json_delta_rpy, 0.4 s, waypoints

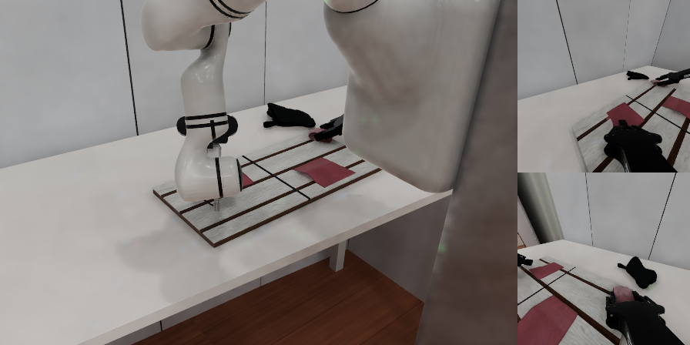R 429 -241 30, 72 44 -53, 52 -85 0, 48. L 371 116 50, 72 -46 -52, -56 -83 -4, 0. Camera -374 581 576, 68 -53 -51, -60 -80 1

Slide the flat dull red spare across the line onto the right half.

{"right": {"position": {"x": -0.2, "y": 0.1, "z": 0.0}, "rotation": {"roll": -0.1, "pitch": 0.0, "yaw": 0.1}, "grip": 0.64}, "left": {"position": {"x": 10.8, "y": 23.0, "z": -2.0}, "rotation": {"roll": 0.0, "pitch": -0.6, "yaw": 6.7}}}
